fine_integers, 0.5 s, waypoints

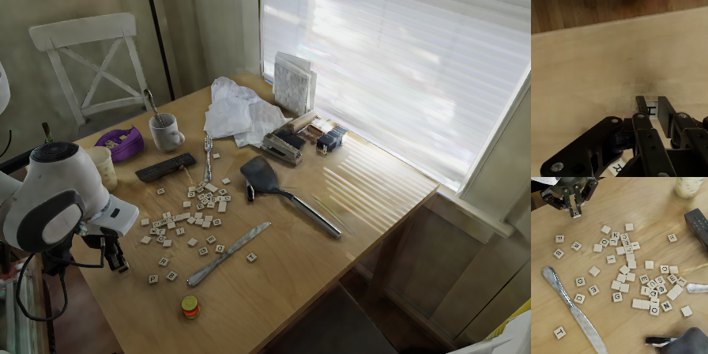R 259 172 28, 0 0 -100, -6 100 0, 17. Camera 352 -373 732, 33 63 -70, 88 -48 -1
25899,17153,2758,-894,31381,-75,1698

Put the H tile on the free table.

25119,17015,3359,15011,27630,-48,4
